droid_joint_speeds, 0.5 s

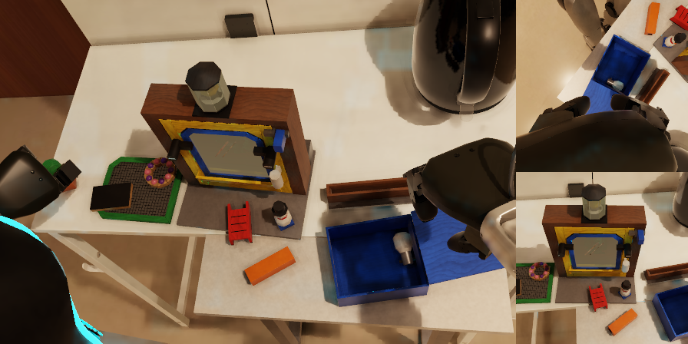R joints 2 -91 5 -3 -2 -28 13, 253 -239 170, -14 21 -97, 71 71 5, 27, tips -30 66 127, -27 100 122, -56 44 54. L joints -39 81 -93 17 40 19 54, 297 342 67, 54 42 -73, 62 -79 0, 38, tips 8 61 132, 4 106 135, 43 41 59. Camera 22 -196 708, 44 27 -86, 21 -96 -20

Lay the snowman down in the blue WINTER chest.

[-0.02, 0.30, 0.19, -0.58, -0.67, 0.50, -0.28, 0.60, 0.000, -0.004, 0.001, -0.001, 0.002, 0.001, 0.000, 0.000, 0.000, -0.13, 0.36, 0.06, -0.39, -0.26, -0.39, -0.26, 0.63, 0.000, 0.000, 0.000, 0.000, 0.000, 0.000, 0.000, 0.000, 0.000]
